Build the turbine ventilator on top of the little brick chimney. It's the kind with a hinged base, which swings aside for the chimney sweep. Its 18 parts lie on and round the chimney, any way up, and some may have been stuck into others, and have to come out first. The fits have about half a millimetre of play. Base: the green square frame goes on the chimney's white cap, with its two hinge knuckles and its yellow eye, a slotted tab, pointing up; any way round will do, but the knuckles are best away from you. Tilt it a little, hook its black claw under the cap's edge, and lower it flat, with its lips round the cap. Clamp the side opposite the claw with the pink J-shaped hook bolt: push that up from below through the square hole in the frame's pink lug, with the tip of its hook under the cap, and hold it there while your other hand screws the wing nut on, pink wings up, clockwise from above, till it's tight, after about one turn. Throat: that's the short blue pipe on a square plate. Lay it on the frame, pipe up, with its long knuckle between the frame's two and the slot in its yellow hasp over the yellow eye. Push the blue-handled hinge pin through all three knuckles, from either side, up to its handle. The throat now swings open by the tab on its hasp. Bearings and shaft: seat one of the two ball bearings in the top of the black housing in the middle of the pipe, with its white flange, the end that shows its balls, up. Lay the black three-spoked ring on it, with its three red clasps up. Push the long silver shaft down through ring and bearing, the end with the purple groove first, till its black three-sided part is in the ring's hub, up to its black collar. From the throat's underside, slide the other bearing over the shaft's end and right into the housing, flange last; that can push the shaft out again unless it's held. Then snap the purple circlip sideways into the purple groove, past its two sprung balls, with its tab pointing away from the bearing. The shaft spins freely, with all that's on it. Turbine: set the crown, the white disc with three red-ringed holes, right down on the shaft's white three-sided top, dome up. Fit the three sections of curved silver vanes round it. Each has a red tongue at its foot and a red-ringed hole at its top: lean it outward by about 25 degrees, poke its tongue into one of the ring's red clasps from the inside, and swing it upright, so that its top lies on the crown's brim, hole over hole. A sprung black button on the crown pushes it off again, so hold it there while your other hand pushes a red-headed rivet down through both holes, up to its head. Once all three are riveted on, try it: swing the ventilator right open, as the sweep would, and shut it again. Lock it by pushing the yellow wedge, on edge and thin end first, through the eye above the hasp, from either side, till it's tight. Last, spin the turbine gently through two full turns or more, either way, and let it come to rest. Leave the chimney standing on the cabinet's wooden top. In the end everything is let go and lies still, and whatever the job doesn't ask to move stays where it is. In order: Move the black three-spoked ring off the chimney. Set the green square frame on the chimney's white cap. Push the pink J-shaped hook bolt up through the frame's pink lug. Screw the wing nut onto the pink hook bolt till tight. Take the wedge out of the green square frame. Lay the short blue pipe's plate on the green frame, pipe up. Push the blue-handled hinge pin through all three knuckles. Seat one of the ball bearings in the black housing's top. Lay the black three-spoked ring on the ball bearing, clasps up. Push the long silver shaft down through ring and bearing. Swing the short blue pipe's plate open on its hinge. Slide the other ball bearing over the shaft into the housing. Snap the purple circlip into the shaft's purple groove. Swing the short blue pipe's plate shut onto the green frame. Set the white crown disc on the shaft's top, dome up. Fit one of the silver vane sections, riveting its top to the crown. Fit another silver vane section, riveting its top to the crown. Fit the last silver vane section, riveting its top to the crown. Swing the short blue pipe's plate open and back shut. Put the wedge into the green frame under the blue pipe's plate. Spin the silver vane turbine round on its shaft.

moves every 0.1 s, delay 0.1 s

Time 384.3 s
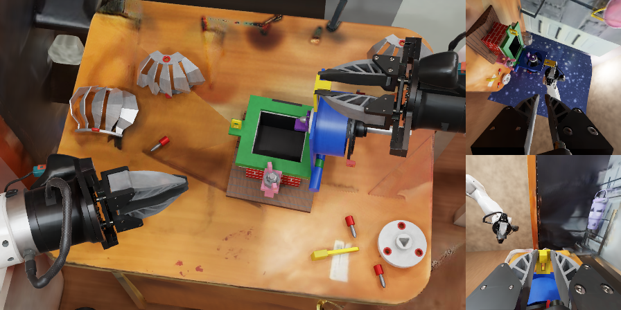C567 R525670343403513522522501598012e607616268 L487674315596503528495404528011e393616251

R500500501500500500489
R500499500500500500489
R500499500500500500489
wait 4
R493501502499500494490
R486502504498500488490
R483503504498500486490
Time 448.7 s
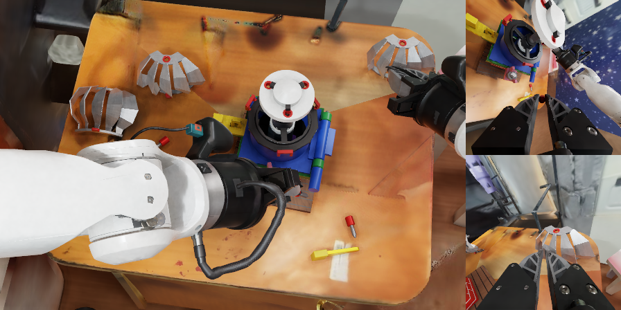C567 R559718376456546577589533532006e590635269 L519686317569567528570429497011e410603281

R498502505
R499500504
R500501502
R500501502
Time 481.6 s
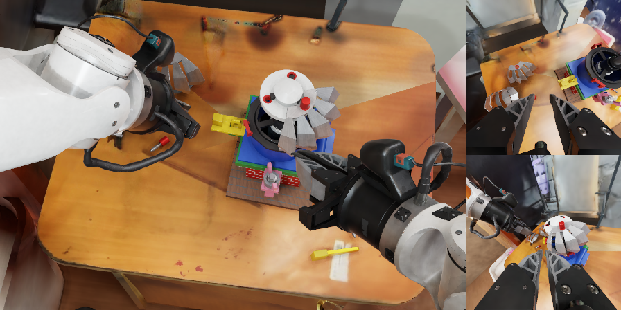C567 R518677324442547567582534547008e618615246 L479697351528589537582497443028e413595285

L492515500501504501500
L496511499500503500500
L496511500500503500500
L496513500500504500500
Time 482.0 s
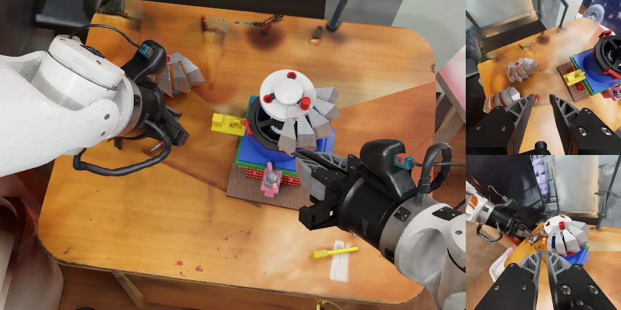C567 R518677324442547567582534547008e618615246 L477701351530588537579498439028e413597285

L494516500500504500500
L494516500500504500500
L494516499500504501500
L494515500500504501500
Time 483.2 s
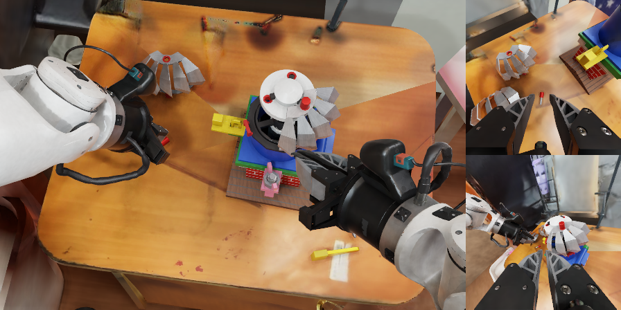C567 R518677324442547567582534547008e618615246 L473715352535587533570499429028e417603286

L498508499500502501500
L499507499
L498507498500502500500
L498506498
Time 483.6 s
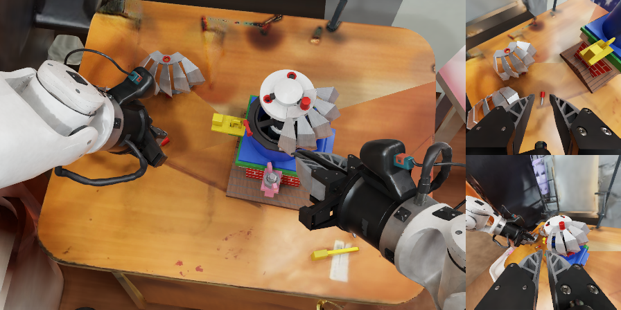C567 R518677324442547567582534547008e618615246 L473717352536587533569499427028e418604286

L498506499
L499505499500502500500
L499506498
L498506499
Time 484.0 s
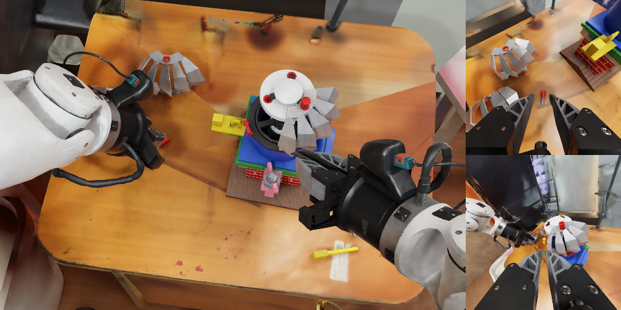C567 R518677324442547567582534547008e618615246 L472719352537587533568499426028e418605286

L499506498
L499505499500502501500
L499505498
L499505499
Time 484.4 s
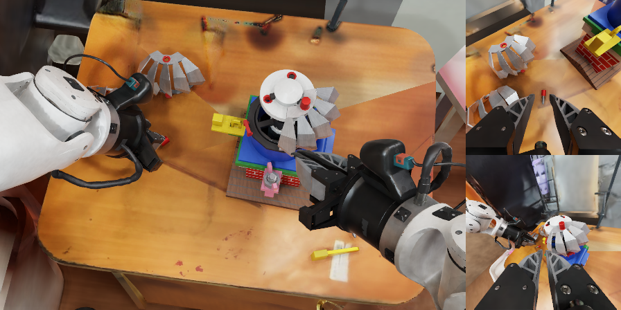C567 R518677324442547567582534547008e618615246 L472720352537587532566500425028e419606286

L498506498500501500500
L499505498
L499504498
L500503499
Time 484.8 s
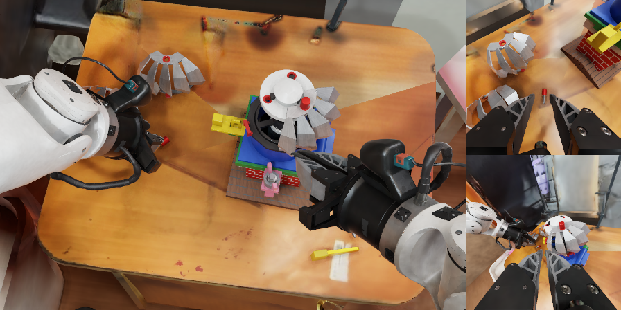C567 R518677324442547567582534547008e618615246 L471722352537587533566500425028e419607286

L500502499
L500502498
L500501498
L500501498
L500502498
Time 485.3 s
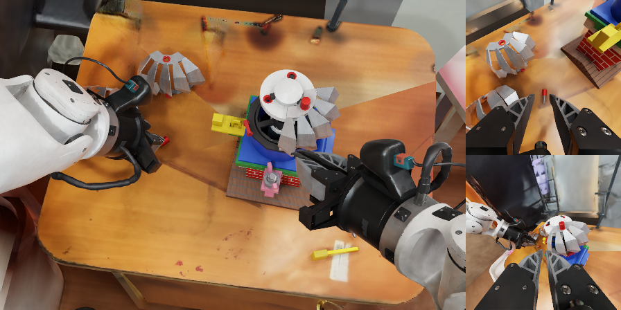C567 R518677324442547567582534547008e618615246 L471722352537587532566500425028e419607287

L499502499
hold
L500501498
L500501498
L500502498
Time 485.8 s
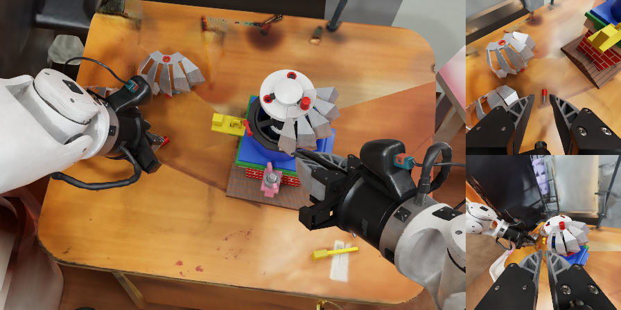C567 R518677324442547567582534547008e618615246 L471722352537587532566500425028e420607287

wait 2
L501505500500501500500
L502508501
L502509500500502500500
L502508501
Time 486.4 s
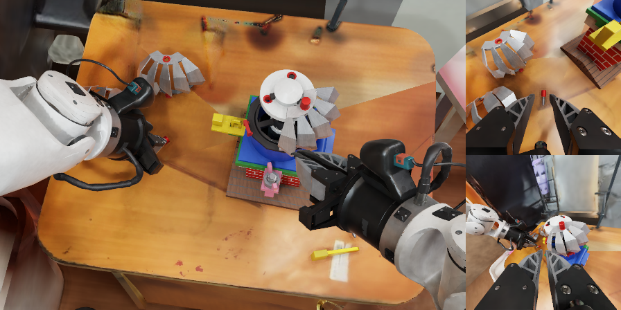C567 R518677324442547567582534547008e618615246 L472724353538587532565500424028e421608287

L502507501
L502506500
L502506500
L502505500
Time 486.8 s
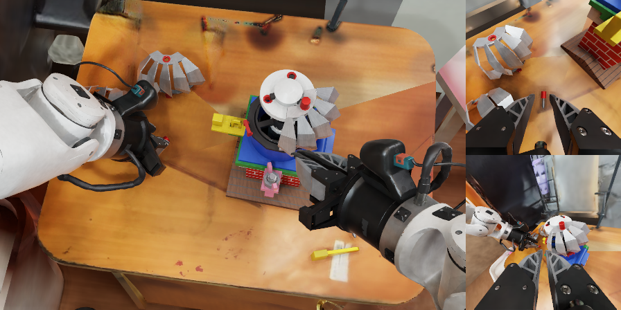C567 R518677324442547567582534547008e618615246 L473727353538587532564500423028e423610287

L502504500
L502504501
L503504501500501499500
L502502500
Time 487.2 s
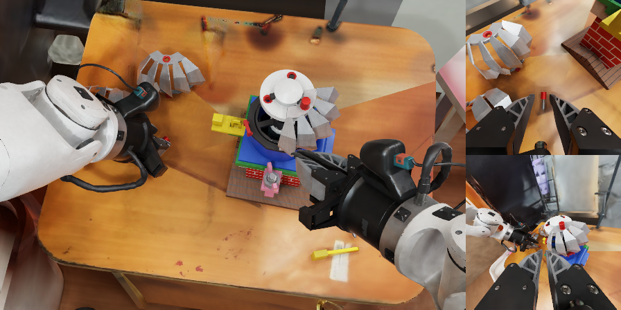C567 R518677324442547567582534547008e618615246 L474728354539587532564500423028e424612288

L501503500
L502504500
L502504500
L502503501
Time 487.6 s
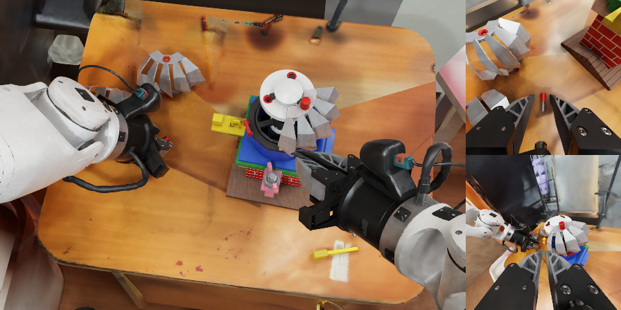C567 R518677324442547567582534547008e618615246 L474729354539587532564500423028e425613288

L502503501
L503504500500501500500
L502503500
L502502500
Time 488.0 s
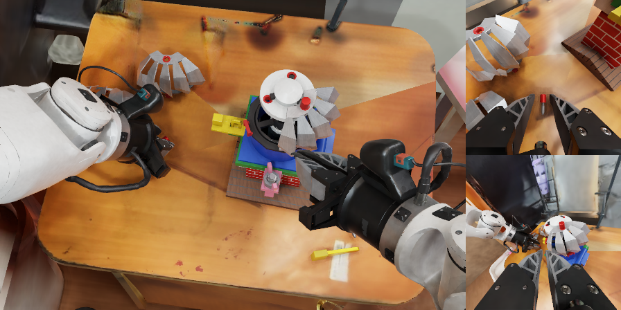C567 R518677324442547567582534547008e618615246 L474730354539587532563500423028e427614288

L501503500
L502502499
hold
L501500499500501500493
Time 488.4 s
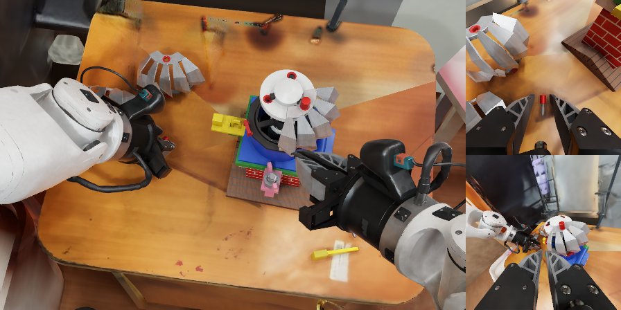C567 R518677324442547567582534547008e618615246 L475731354539587532563500423028e427615288

L501500499500501500493
L500500499500500500486
L500500499500500500487
L500500500500500500489
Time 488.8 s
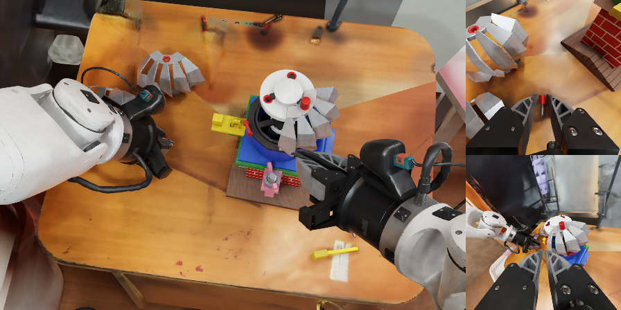C567 R518677324442547567582534547008e618615246 L475731354539587532563500422014e427615288

L500500500500500500492
L500500500500500500495
L500500500500500500495
hold
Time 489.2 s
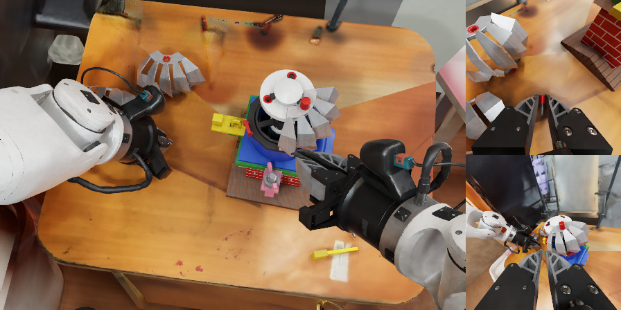C567 R518677324442547567582534547008e618614246 L475731354539587532563500422010e426614288

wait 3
R497495500499497499500 L499494499501500499490
R494491501498494498500 L499488499
R494485504498493498500 L498485499502500500490
R495485504498492498500 L500485498503500500490
R496488504499494499500 L500490497
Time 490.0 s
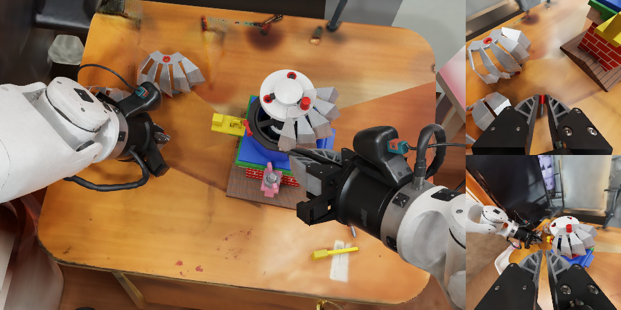C567 R516675323438551559578534553008e618613247 L474726354539585534564502423011e423611287

R495490505499495499521 L500490496503501499490
R493491504498494498521 L497488495506500498490
R491489506498493498511 L496488493506500498490
R491489506498493498500 L499488492506500498490
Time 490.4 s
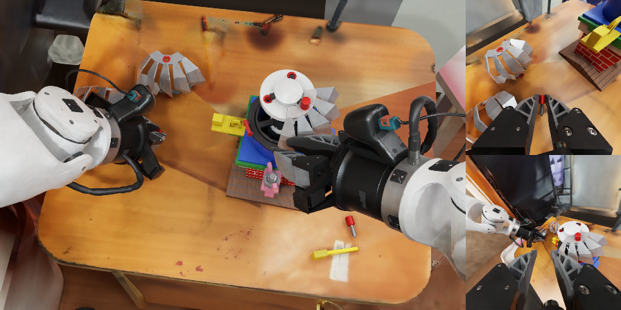C567 R512670324433555550573534560028e618612250 L473721352541582540564506423011e417608285

R494491506499495499500 L500490495505500498490
R493493506499495499500 L499491493505500498490
R491496505498494498500 L498489493506500498490
R489494506498494498500 L498489490506500498490
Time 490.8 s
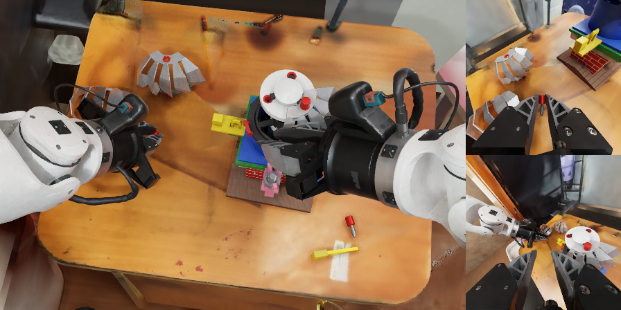C567 R508668325430558542568534565028e616613255 L472717350543577548565511424011e412605282

R489494506498494499500 L499488490507500498490
R489493507498494499500 L498489490507500498490
R495496506499497499500 L499494494503500499490
R494497505500497499500 L500493494503500499490
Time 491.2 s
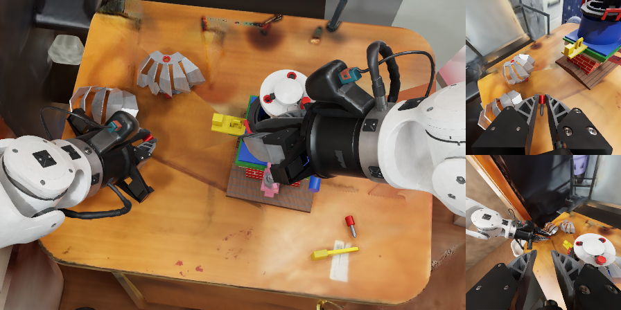C567 R505666326428561535563535569028e613614260 L471713347545571554565516426011e408604279

R491499504498495498500 L499489493506499499490
R488498505498494498500 L498490489506499498490
R489498506498494499500 L500489489506500498490
R489499506498494499500 L499489490506500498490
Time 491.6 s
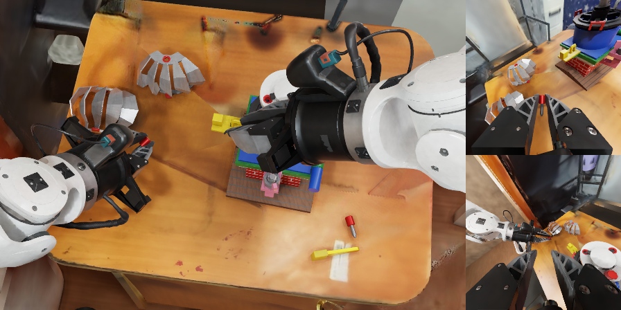C567 R500666327427563527558536573028e610615264 L470709344545566560566520428011e404603276

R493499506499496498500 L500492492504500498490
R492500505499496498500 L499492492505500499490
R489502505498495498500 L500490491507500499490
R488502506498494498500 L500491489506500498490
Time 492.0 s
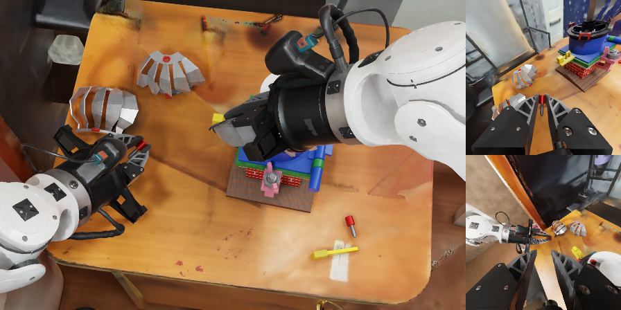C567 R495666329427566519553537576028e605615271 L470704341546558567567526431011e401603273

R489502506498494498500 L500491488506500498490
R489502506498494498500 L499490488506499498490
R493501505499496499500 L500494491503500498490
R493503505499496499500e491489514 L501494492504500498490
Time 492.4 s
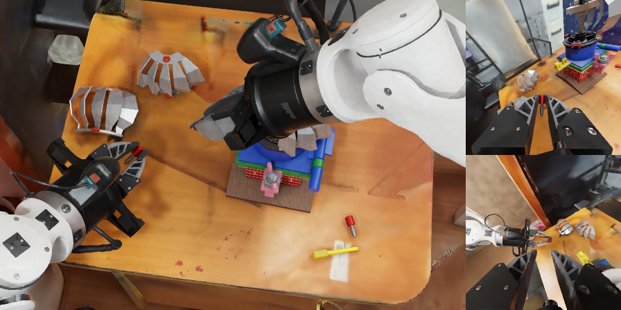C567 R491666330427567511547538580028e599615277 L469700337548551571568529433011e399603270

R491506505497494498500e486487518 L500491491507500498490
R489506506497493497500 L500491488507500498490
R489506507498494497500 L500491489507499498490
R491505505498495498500 L501493491505499498490
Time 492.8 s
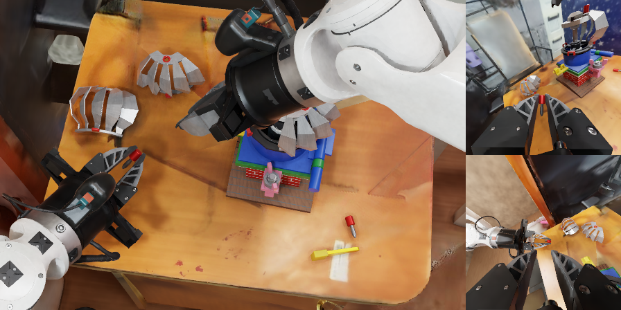C567 R486668331428569500540541582028e592611283 L469696334548541577570535438011e397604268

R493507505498494498500 L501494492505500498490
R493509505498493498500e481486516 L501491493508500498490
R493510506498494498500e479485516 L501493492507499498490
R495509507498494497500 L502494493506499498490
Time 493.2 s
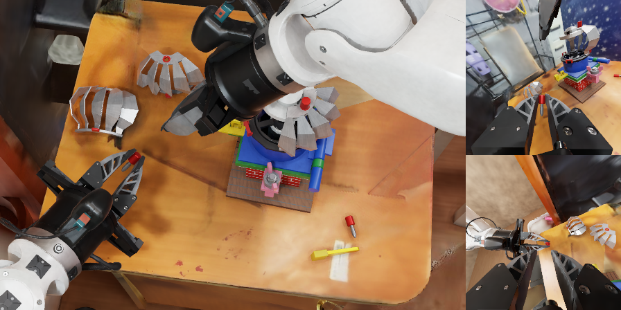C567 R482671332429570492533543584028e586609288 L470693332549533581571538441011e397606266

R495508505498495497500 L502494494506500498490
R496508505499496498500 L503495497505500498490
R498509503499496498500 L502496500505500499490
R499508503499496498500 L503496500505500499490
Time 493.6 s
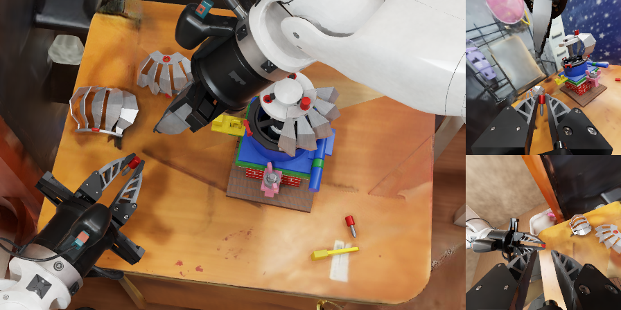C567 R480675333433572483527545585028e578606293 L470690330549524584573541445011e398609266

R498507503499496499500 L502497500504500499490
R499507504499497499500e486493506 L502497500504500499490
R499506503499497498500e487493506 L502497501504499499490
R500505504499497498500 L502498500503500499490
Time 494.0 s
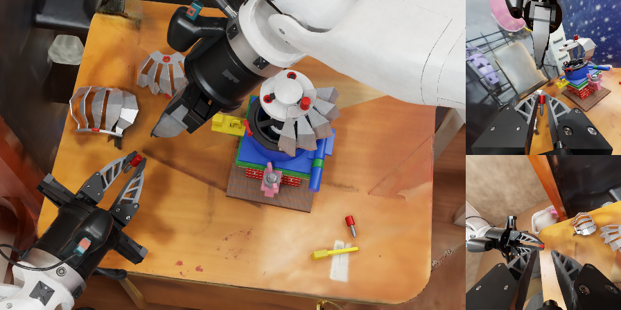C567 R478677333434572479523546586028e573605295 L471689330549519585574543448011e399610266

R499505503 L502497500503500499490
R500505503500499499500 L501498500
R500504501499498499500 L503498500502500499490
R500503501 L502498500
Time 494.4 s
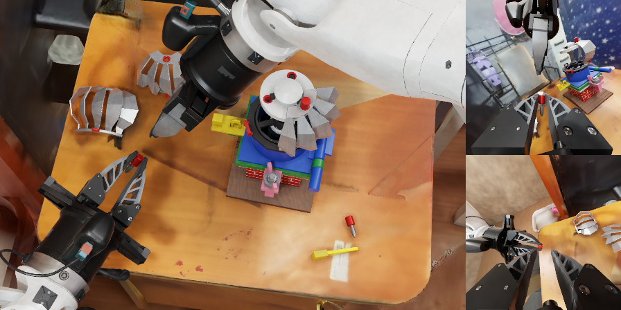C567 R478679334436573475520547586028e569605296 L471688330549516586574544450011e399612267

R501501503 L502499501503500499490
R501500502 L502498503504500499490
L503499503504500499490
L503498503504500499490
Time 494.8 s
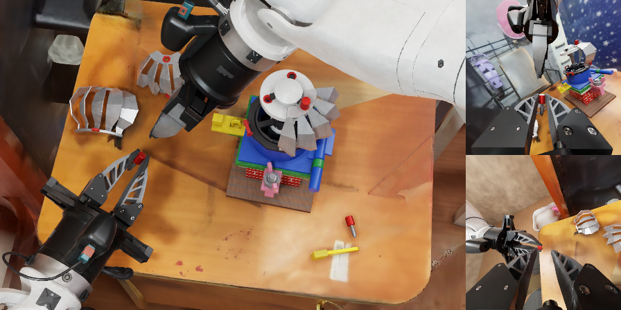C567 R478679334436573475520547586028e568605296 L472687330549510587575545452011e401614267

L503498502504500499490
L502498503505500499490
L503499503504500499490
L503498503504500499490
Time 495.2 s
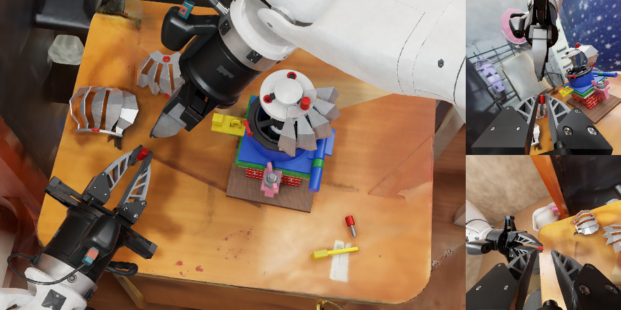C567 R478679334436573475520547586028e568605296 L473687331549505587576547455011e403616268

L503498502504500499490
hold
hold
hold
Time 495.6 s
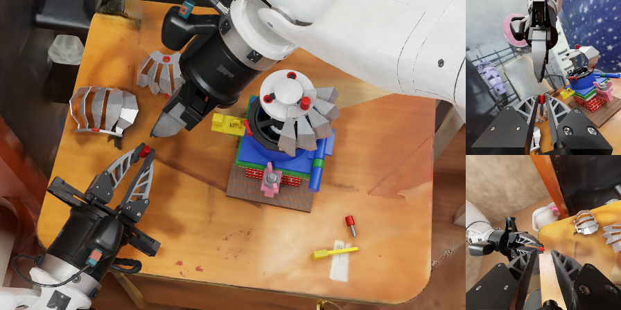C567 R478679334436573475520547586028e567605296 L474686332549501587576548457011e404618269

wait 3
R495506497500499499500
R491511495
R493510494
R496509496
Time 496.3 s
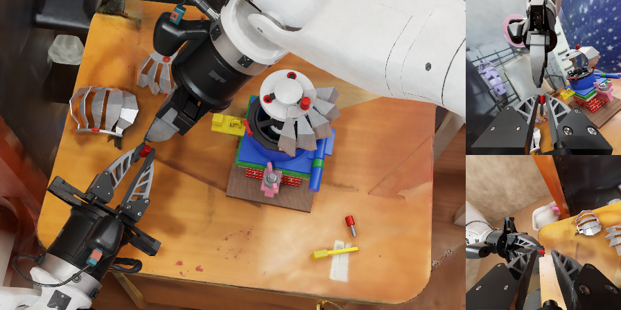C567 R476682333437574474520547586028e565606296 L474686332549501587577548457011e404618269

R494509496500500499500
R493509495
R495507496499499499500
R497506497
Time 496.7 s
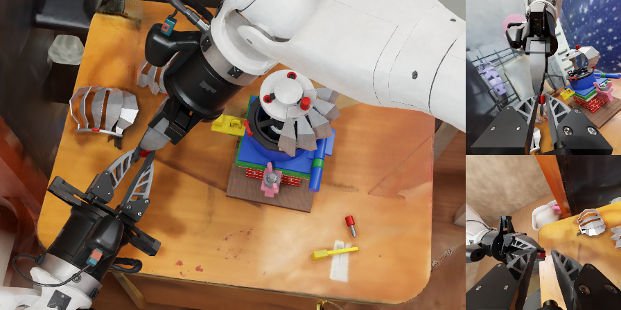C567 R473684332438574474520547586028e563608296 L474686332549501587577548457011e404618269

R497506497
R497506497
R497506497500500499500
R498504498
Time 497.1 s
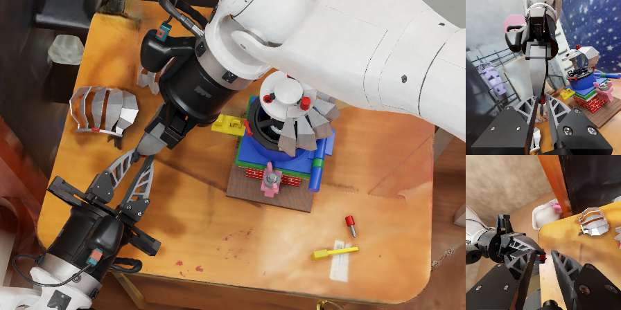C567 R472686331439574474520547586028e562608296 L474686332549501587577548457011e404618269

R498503498
R499504498
R499503498
R500502499
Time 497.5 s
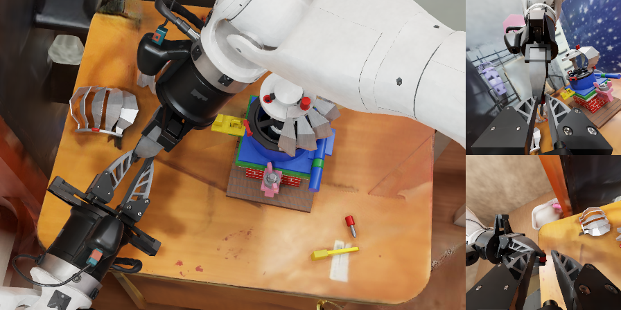C567 R472687330439575474520546586028e561609296 L474686332549501587577548457011e404618269

R500501499499500500472
R500501499499500500472
R500502499500500499486
R500502499500500499490
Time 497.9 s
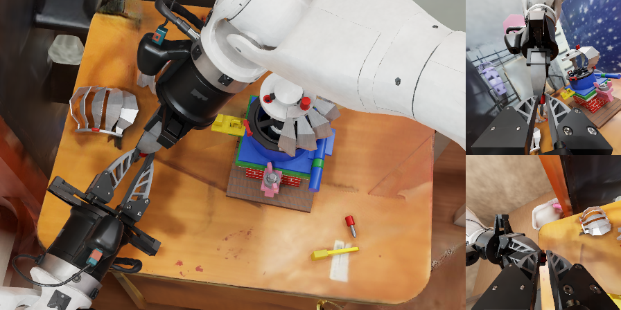C567 R472687330439575473520547586010e561609296 L474686332549501587577548457011e404618269

R500501499500500500490
R500501499500500500491
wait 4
L500499501500500500518
L500499501500500500518
L500500500500500500514
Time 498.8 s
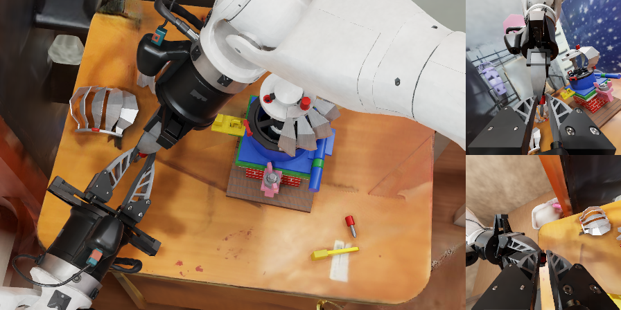C567 R472687330439575473520547586010e561609296 L474686332549501587577548457026e404618269

hold
hold
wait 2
L497500495
L494500489
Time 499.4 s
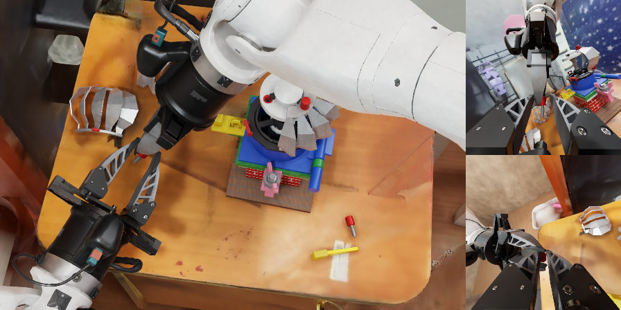C567 R472687330439575473520547586010e561609296 L474686332549500587577548457028e404618268

L490504487498498500493
L489506488497497500493
L490505490498496500486
R505497500 L494506497498496500487e496506490
